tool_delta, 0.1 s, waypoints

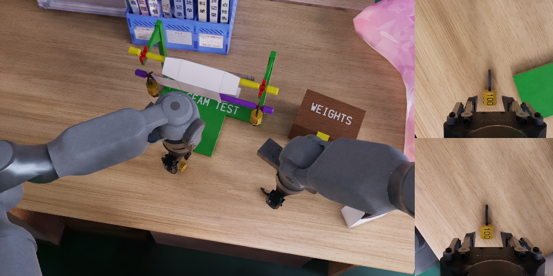R 175 1129 310, -3 100 4, 67 -1 74, 43. L -71 1143 404, -3 100 2, 60 0 80, 44. Camera 1163, 0 92 39, 100 0 0

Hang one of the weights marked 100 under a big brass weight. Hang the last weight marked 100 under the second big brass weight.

R498498514500499500501 L499500500500500500501
